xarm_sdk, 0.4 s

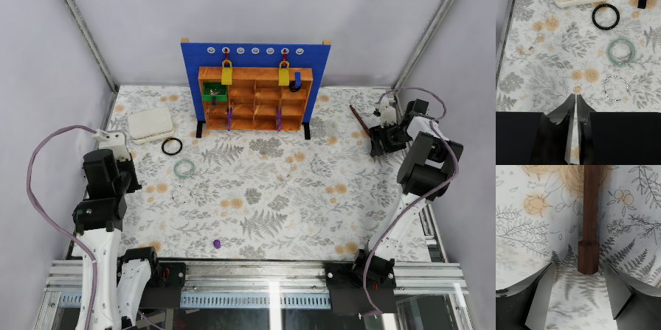R 436 -453 18, 40 19 -90, 34 -94 -4, 57. L 227 343 227, 81 13 -56, 15 -99 -2, 4. Camera -176 25 981, 50 0 -87, 0 -100 0
right.set_servo_cartesian([436.3, -453.4, 18.4, -177.3, -26.0, 19.0])
right.set_gripper_position(525)
left.set_servo_cartesian([227.4, 342.9, 227.5, -178.5, -55.6, 7.4])
left.set_gripper_position(37)

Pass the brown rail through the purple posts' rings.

right.set_servo_cartesian([449.7, -456.8, 18.4, -179.4, -27.6, 19.4])
left.set_servo_cartesian([227.6, 343.0, 227.3, -178.5, -55.6, 7.4])
left.set_gripper_position(31)
